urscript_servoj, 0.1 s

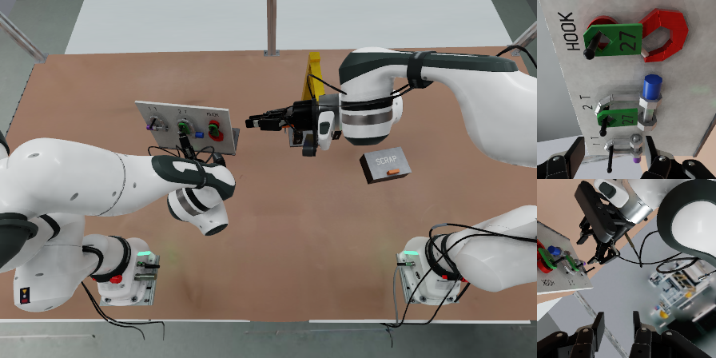R joints 31 -4 24 -129 121 144 88, 324 67 378, 6 97 -24, -73 20 65, 34. L joints -82 8 15 -154 85 100 -66, 376 315 183, 90 40 -18, -20 2 -98, 66. Camera -53 19 935, 36 1 -93, -1 -100 -1
servoj([0.5362, -0.0647, 0.4168, -2.2544, 2.1104, 2.5209, 1.5405]) # right
rq_move(157) # right
servoj([-1.4387, 0.1377, 0.2645, -2.6930, 1.4922, 1.7513, -1.1507]) # left
rq_move(66) # left

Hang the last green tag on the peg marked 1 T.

rq_move(156) # right
servoj([-1.4227, 0.0804, 0.2745, -2.6920, 1.4287, 1.8049, -1.0379]) # left
rq_move(5) # left
